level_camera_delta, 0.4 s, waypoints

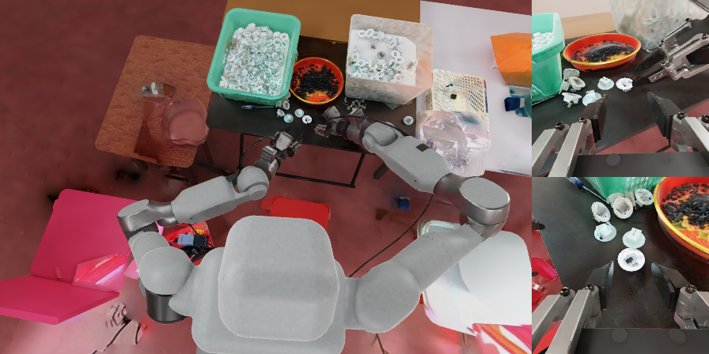R 192 1103 627, -55 63 54, 70 0 72, 45. L 122 1073 564, 49 39 78, 85 0 -53, 45. Camera 1139, 1 94 34, 100 -1 0

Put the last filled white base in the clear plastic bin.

R488515512500500500501 L500500500500500500501
